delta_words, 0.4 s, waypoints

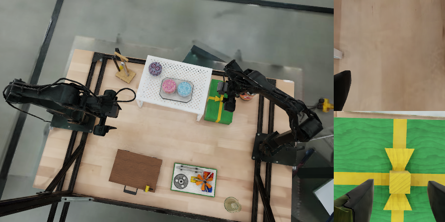R 277 1032 362, -23 97 5, 20 0 98, 41. L -213 928 230, 46 88 -9, -19 0 -98, 79. Camera 1147, 0 96 27, 100 0 0

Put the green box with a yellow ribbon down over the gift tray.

R right 3 down 40 away 1 open 1 L right 0 tipaway 0 open 1
